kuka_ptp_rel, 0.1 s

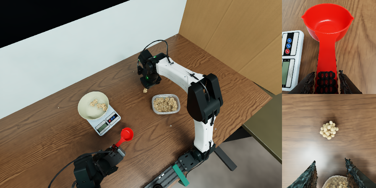R joints 1 121 99 -60 -1 1, 438 -246 103, 15 3 -99, -2 -100 -3, 30. L joints -20 63 26 -11 27 57, 241 84 117, 41 -62 -67, -91 -20 -37, 21. Camera 138 9 771, 37 -25 -89, -55 -83 1

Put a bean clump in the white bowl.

R: PTP_REL {A1 -0.09, A2 -0.03, A3 -0.01, A4 0.13, A5 -0.16, A6 0.02}
R: GRIP(30.1)
L: PTP_REL {A1 0.25, A2 2.14, A3 -3.15, A4 5.52, A5 2.53, A6 -1.87}
L: GRIP(0.0)
